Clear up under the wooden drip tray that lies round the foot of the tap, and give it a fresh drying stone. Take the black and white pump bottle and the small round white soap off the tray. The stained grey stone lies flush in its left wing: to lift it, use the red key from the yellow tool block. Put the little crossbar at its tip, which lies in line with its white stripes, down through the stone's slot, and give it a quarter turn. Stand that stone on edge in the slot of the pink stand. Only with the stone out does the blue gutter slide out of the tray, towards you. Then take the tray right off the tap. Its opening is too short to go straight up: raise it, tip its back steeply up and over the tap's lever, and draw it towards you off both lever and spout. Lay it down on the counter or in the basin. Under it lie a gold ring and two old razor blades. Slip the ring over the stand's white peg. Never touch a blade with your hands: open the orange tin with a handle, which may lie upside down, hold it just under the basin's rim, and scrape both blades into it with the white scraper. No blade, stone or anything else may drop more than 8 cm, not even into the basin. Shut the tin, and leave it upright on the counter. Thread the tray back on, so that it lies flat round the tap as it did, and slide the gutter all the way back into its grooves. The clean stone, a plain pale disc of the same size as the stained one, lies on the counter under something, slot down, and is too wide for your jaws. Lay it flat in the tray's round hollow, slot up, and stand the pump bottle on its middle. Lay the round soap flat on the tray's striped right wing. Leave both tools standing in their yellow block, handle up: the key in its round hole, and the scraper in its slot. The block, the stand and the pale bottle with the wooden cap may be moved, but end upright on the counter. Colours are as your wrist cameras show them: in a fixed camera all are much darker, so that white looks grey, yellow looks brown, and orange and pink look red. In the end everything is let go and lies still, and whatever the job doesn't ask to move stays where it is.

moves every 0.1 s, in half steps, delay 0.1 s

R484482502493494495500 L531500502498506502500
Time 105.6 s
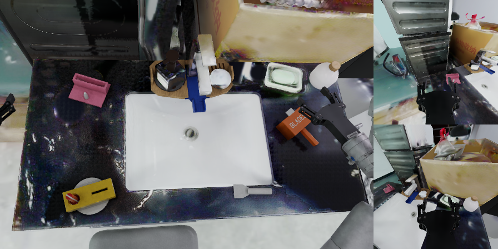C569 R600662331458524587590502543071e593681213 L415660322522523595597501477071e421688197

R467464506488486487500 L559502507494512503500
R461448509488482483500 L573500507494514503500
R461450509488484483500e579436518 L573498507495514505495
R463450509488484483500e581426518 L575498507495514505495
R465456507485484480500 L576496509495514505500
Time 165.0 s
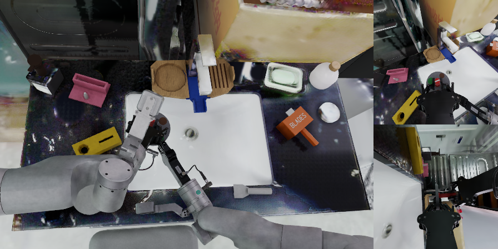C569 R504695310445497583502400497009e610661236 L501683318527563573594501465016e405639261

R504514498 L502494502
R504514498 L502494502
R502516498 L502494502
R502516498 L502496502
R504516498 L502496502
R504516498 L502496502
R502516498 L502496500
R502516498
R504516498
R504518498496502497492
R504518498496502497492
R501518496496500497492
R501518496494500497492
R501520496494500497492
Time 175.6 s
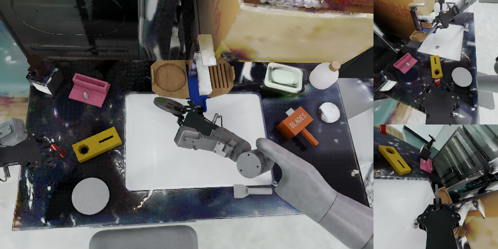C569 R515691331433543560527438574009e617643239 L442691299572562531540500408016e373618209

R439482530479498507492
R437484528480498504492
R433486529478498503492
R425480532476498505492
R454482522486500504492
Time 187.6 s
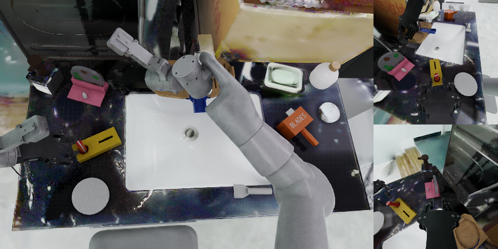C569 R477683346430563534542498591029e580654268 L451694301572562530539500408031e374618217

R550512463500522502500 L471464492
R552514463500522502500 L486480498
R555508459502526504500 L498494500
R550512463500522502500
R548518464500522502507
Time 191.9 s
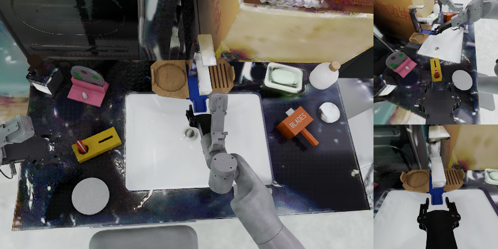C569 R537707339491551586599500510055e592682219 L447689300572562531539500408031e373618211

R496506513
R498508512
R496506513
R497504506500502500460
R496500502502502500460
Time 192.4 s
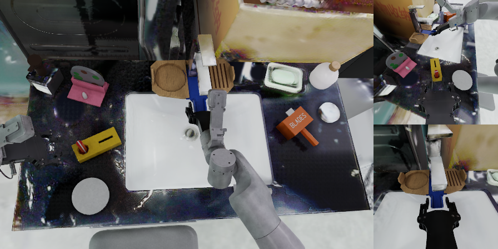C569 R537709342492551586600500510044e591682221 L447689300572562531539500408031e373618211

R498502500500500500460
R498502500500500500463
R498502500500500500463
R500502500500500500463
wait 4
R501502490
R501500480
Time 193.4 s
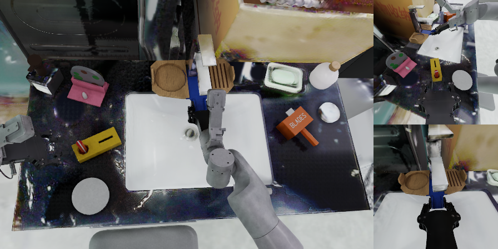C569 R536709342492550586600500510038e591682220 L447689300572562531539500408031e373618211

R502500469
R503502463
R506502455
R507502447
R509502440
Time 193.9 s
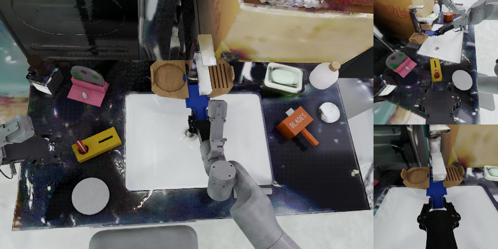C569 R537709332492550586600500510038e594681213 L447689300572562531539500408031e373618211

R507502441
R507502441
R507502441
R509502440e513484446
R509502440e513482446
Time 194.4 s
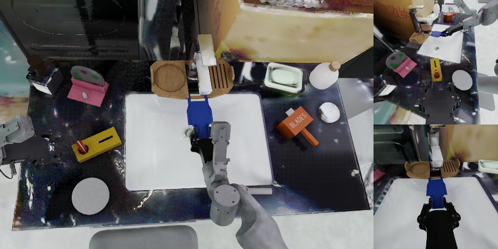C569 R539708318492550586600500510038e600676203 L447689300572562531539500408031e373618211

R515502446
R526498450
R549498474
R566500494
R577498506
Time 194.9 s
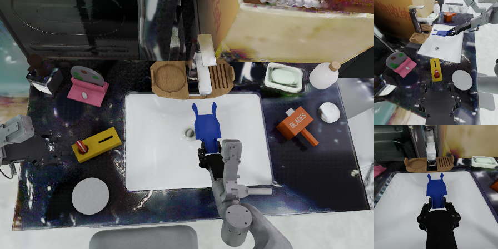C569 R548708310491550586600501510038e606669193 L447689300572562531539500408031e373618211

R549498502
R549500502e516474484
R561500506498502500490e518468482
R580500508
R549502502
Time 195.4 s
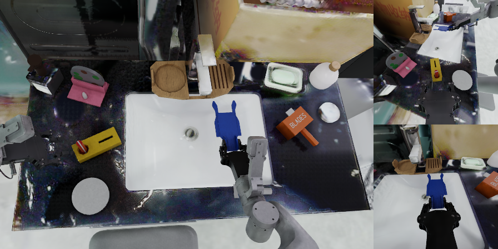C569 R563707312492550586600501509038e613659190 L447689300572562531539500408031e373618211

R549502506
R560500513
R577498518
R548502510
R528504531e498512516
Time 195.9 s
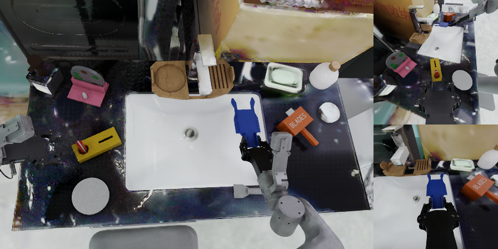C569 R576707315493551586600500508038e616654190 L447689300572562531539500408031e373618211

R521502556500502500490e495530537
R519494556
R506492562
R497498569
R498492561
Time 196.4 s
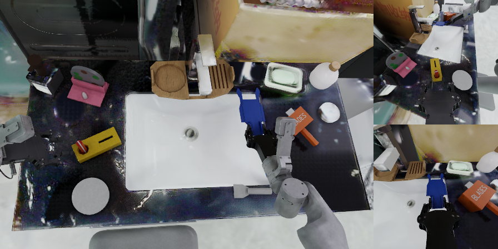C569 R579709328494552585600500508038e615659199 L447689300572562531539500408031e373618211

R496490565
R497496571
R496492561
R497490555
R496498549
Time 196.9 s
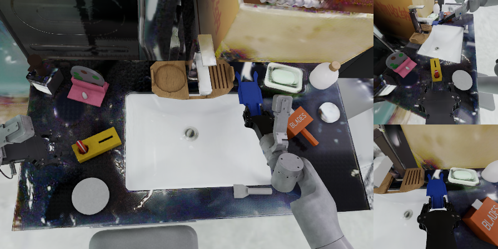C569 R578709342493551586600500508038e612665210 L447689300572562531539500408031e373618211

R498496547
R496494535e481520525
R495498527e482516518
R495502523
R497502521
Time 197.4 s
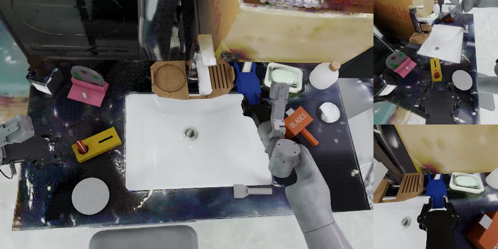C569 R578709350494551586600500507038e608669217 L447689300572562531539500408031e373618211

R498500516
R498500514
R497504510
R497508508
R499510506
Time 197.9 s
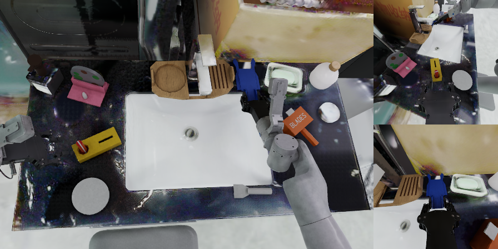C569 R578711353494551586600500508038e607670220 L447689300572562531539500408031e373618211

R499504506
hold
hold
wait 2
R498500498500500500519
R498500498500500500519
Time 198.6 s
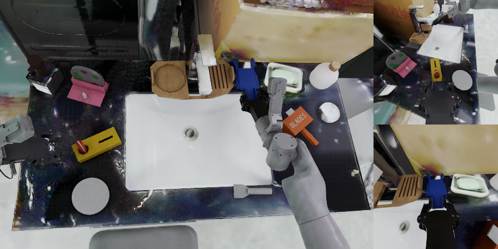C569 R578711354493550586600500507038e606670220 L447689300572562531539500408031e373618211

R500500500500500500516
hold
hold
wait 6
R501480478
R502458455
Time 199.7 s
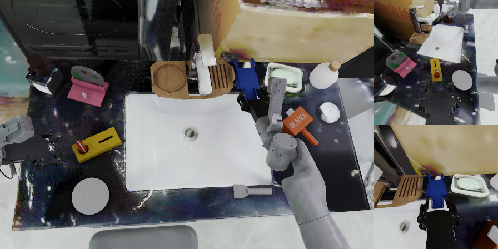C569 R577709353493550586600501507055e607670220 L447689300572562531539500408031e373618211

R498448454494498499500
R491450459488496498500
R472446489479494497487
R460450515471492496487
R450450549473492497482
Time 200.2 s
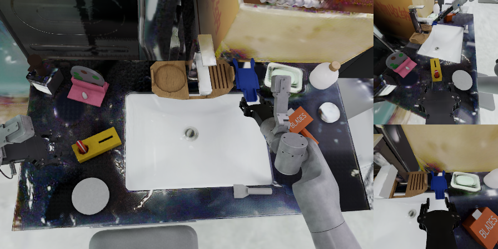C569 R573700345492565575599500511044e609667222 L447689300572562531539500408031e373618211

R455462560477494497489
R466472549486496500493
R477482541492498501491e490474564
R484498536490498499492e501466552
R496498535491500495495
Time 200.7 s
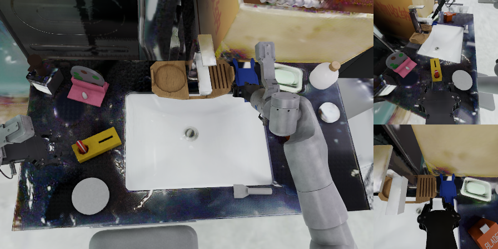C569 R565697355490577563599501515027e602666241 L447689300572562531539500408031e373618211

R496496531496500497500
R489500522496498501500e500474530
R492502517496500501500e509470525
R504496518498502498500
R502496516496500499500
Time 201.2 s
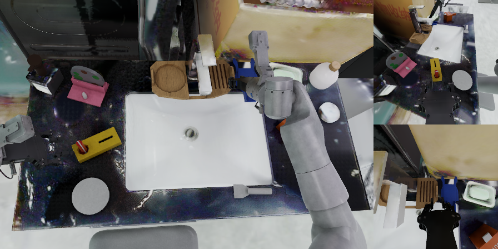C569 R564698360491579560599500515026e602660249 L447689300572562531539500408031e373618211

R496500515
R492500515496500501500e507470521
R495500509e516464516
R511492509
R509492505
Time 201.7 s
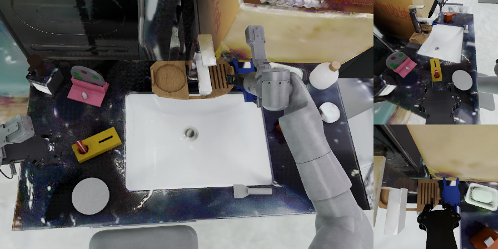C569 R562698362491581557599500516026e602656253 L447689300572562531539500408031e373618211

R504498501
R504498501
hold
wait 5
R497514510492504499500
R497524521486506498500
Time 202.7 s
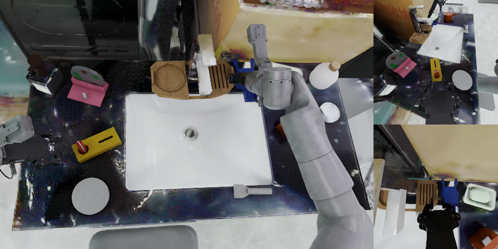C569 R564699363492583556599500514026e601654255 L447689300572562531539500408031e373618211

R488520520488504500500
R490514517494504499500e489474528
R494516513496502499500e499468522
R504510516498502496500
R502504512
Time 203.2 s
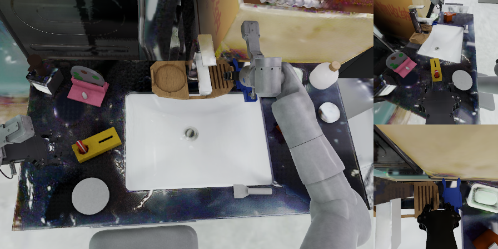C569 R563704367495586550599500510026e597651261 L447689300572562531539500408031e373618211

R495508507
R495510507e503480510
R497512506e503476512
R505506509
R503502506500500500473
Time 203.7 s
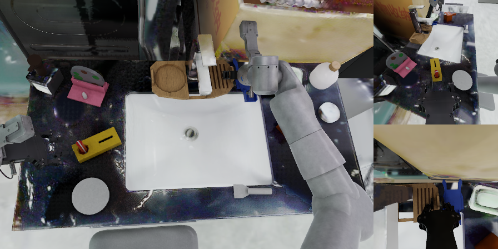C569 R562707369495587550599500510026e597648262 L447689300572562531539500408031e373618211

R498502502498500500473
R496500501500500500485
R496500501500500500495
R496500501500498500495
R496500499500498500495
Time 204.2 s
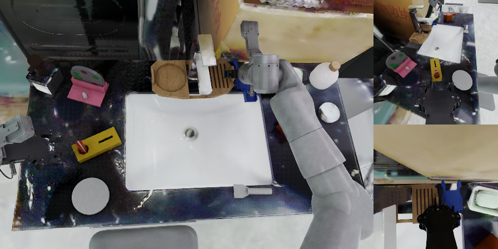C569 R562707369495587550599500510006e597648263 L447689300572562531539500408031e373618211

hold
hold
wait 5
R500492502
R500484502
R497474510510500501495
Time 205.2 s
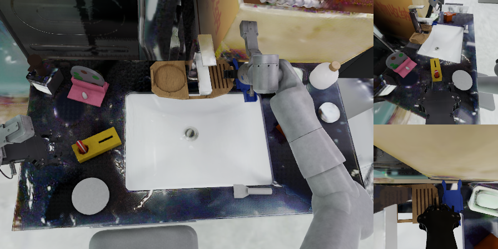C569 R562705369495586550599500511006e599647262 L447689300572562531539500408031e373618211

R494468517519500504495
R499468510525500505495e537492473
R506470501529500502495e544494462
R510470497528500500495
R506470497529500502495
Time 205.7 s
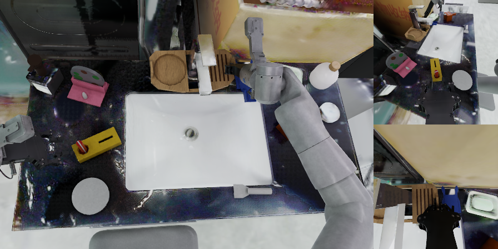C569 R562697371493574567599499511006e604647257 L447689300572562531539500408031e373618211

R504470498529500504495
R506472497529500504495
R506474499529500502495
R506474499529500502495
R504474499529500504495
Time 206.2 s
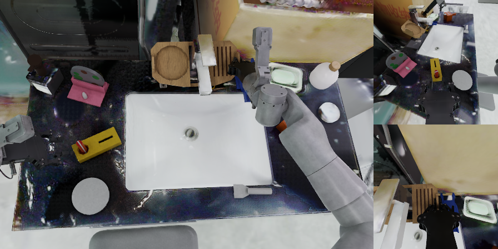C569 R562689372491553584599500511006e611648248 L447689300572562531539500408031e373618211

R504474499529500504495
R504476499529500504495
R502478502529500502495
R502482502529500502495e497524480
R500484502529500504495e494526483
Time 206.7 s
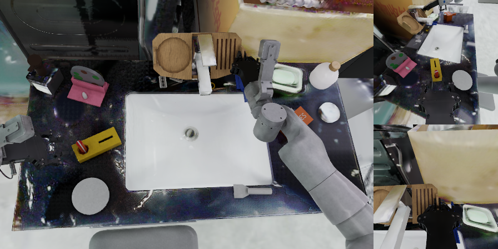C569 R563682373490527596599499511006e613650243 L447689300572562531539500408031e373618211

R502492500527500505495
R502494498527500503495
R501496494529500504495
R501498492529498504495
R500504486527500503495
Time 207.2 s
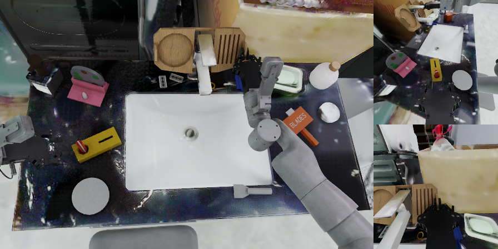C569 R564678372489500599599500511006e611656240 L447689300572562531539500408031e373618211

R502504482527500505495
R501508474527500505495
R504510465525500503495
R504512451514500502495
R506510439e517504458
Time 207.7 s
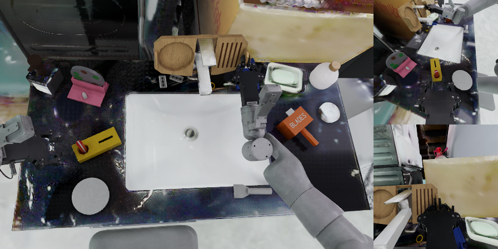C569 R565678364490479597599500511006e610660236 L447689300572562531539500408031e373618211

R508506433e524496451
R512504432
R509504430
R508502433
R509508430492500499495
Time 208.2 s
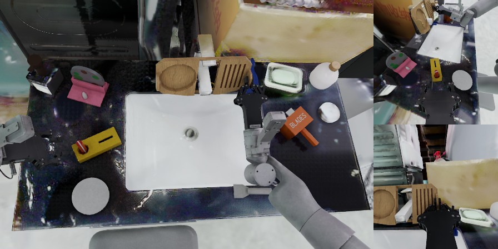C569 R566679348490478597599500511006e615657226 L447689300572562531539500408031e373618211

R509516426484500498495
R504512453488498498495
R505520457479498497495
R505530447469500496495
R502540449463500495495e525442477
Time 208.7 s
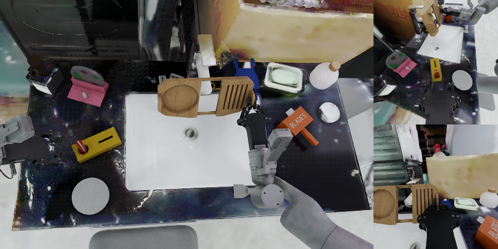C569 R568684334490497599599501510006e622646220 L447689300572562531539500408031e373618211

R499548464463498495495
R495548476463498497495
R496550482463500495495
R493542489465498494495
R493540491465498496495
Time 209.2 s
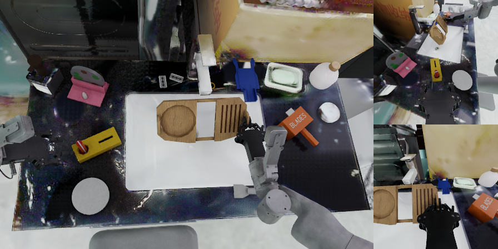C569 R568700326490534594599500510006e625638218 L447689300572562531539500408031e373618211

R495540495467500496495
R494542497467500496495
R492548501466500498495
R493550505466500498495
R492554513467500496495
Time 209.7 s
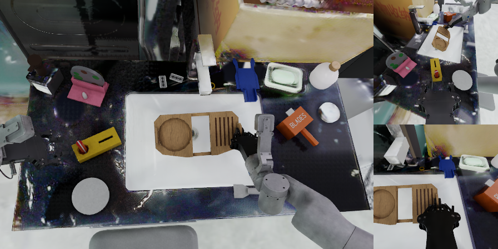C569 R567715323492564576599500511006e624640221 L447689300572562531539500408031e373618211

R490558519467500496495
R490532519482502500495
R491532521484502500495e474548521
R492554519473500497495e464558533
R490546517478500501495
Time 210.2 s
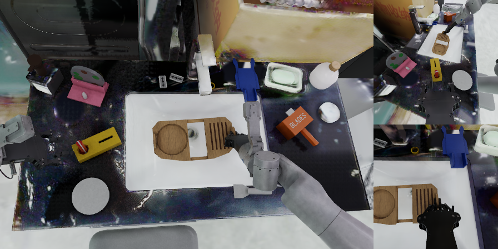C569 R566729325495582557599499511006e619651227 L447689300572562531539500408031e373618211

R490536519488502502495
R494540513492502501495
R493542509492500499495
R495524507
R495518507
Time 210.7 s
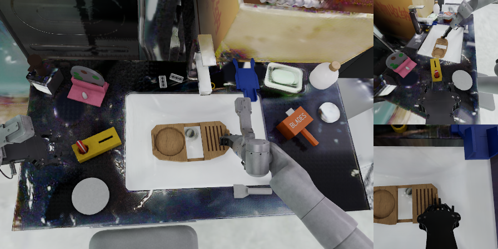C569 R565739327496587550599499510006e613658232 L447689300572562531539500408031e373618211

R497520504
R499520504
R498516502
R498514502
R498512502
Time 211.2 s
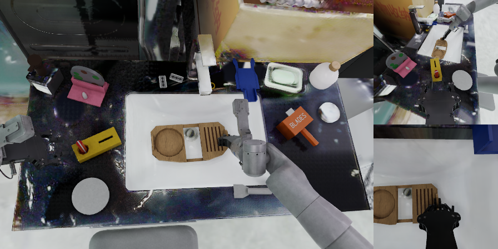C569 R565743328496586550599499510006e612660233 L447689300572562531539500408031e373618211

R498512500
R496514501
R496516499
R494512497
R494506497
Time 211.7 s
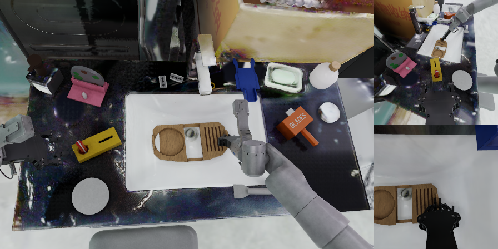C569 R565745329496586551600499510006e611660233 L447689300572562531539500408031e373618211

R494504497498500502520
R494504497498500502520
R494504497498498502516
R498504498
hold
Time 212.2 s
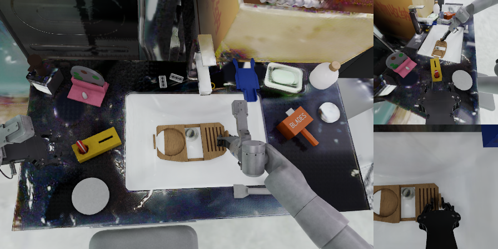C569 R564745328494587550599501511025e611660233 L447689300572562531539500408031e373618211

hold
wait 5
R500470486
R503440473
R500422486506494501500
R494422503512488502500
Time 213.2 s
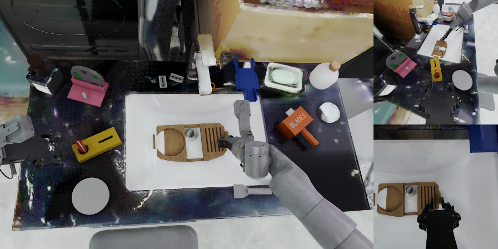C569 R564736325493586551599501512025e614657231 L447689300572562531539500408031e373618211

R486428534519480506500
R481434559523474507500
R481434571525474507506
R481434571525476509506e499496510
R479434569525476509507e497500510
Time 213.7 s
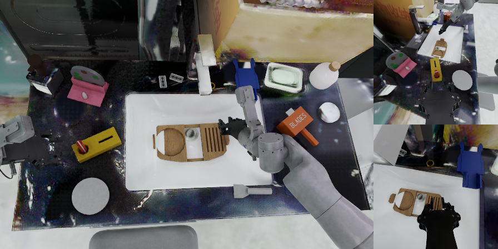C569 R558719338475574562594502535029e617651232 L447689300572562531539500408031e373618211

R477434570526474511500
R475434570526472511505
R479434573527474509500
R488460546517486504500
R496484517
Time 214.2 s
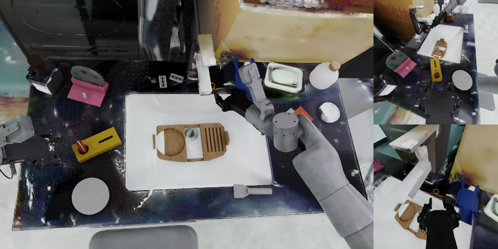C569 R553705353456558569584499554035e616651236 L447689300572562531539500408031e373618211

R496498501
hold
hold
R484508514
R475514525
R475512523
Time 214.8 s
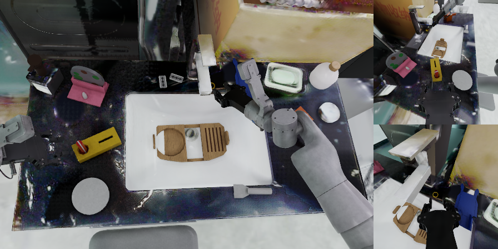C569 R551706356456558569584499555035e614652238 L447689300572562531539500408031e373618211

R480508521
R482510518
R484510516
R486508514
R491504509
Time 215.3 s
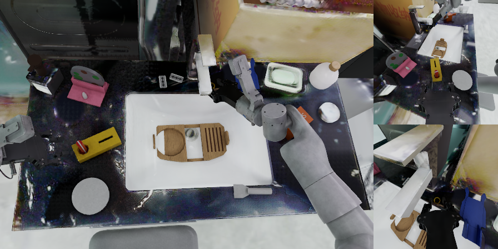C569 R547709360456558569584499555035e610655242 L447689300572562531539500408031e373618211

R495504505
R497510504
R497512504
R496510502
R498508502
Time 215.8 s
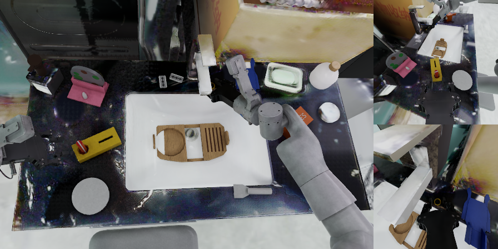C569 R546711361456558569584499555035e609656244 L447689300572562531539500408031e373618211

R498504500500500502464
R498502498500500502464
R498502498500500500477
R500502500498500500478
R500502500498500500478
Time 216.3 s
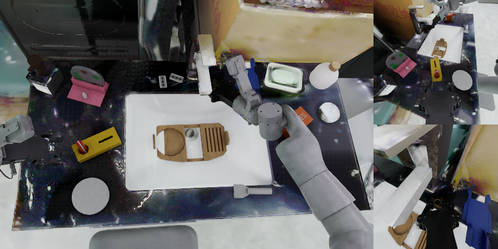C569 R546711361456558569584500555022e608657244 L447689300572562531539500408031e373618211

R500502498500500500478
hold
hold
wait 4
R503478492
R506456483
